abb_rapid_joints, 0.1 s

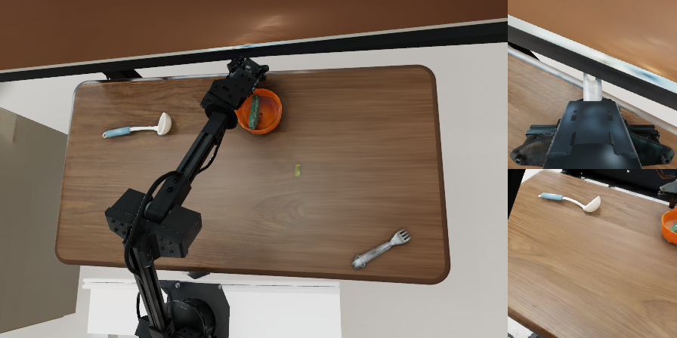R joints -18 39 -14 29 48 -60, 465 -98 30, 44 19 -88, 42 -91 2, 18. Camera 147 -254 711, 19 19 -96, 2 -98 -19
MoveAbsJ [-18.1,38.8,-13.7,28.6,48.3,-59.6], vmax, fine, tool0;
g_MoveTo 18.5;

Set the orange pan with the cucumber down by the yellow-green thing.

MoveAbsJ [-21.1,33.4,-5.6,30.0,46.8,-61.7], vmax, fine, tool0;
g_MoveTo 0.0;
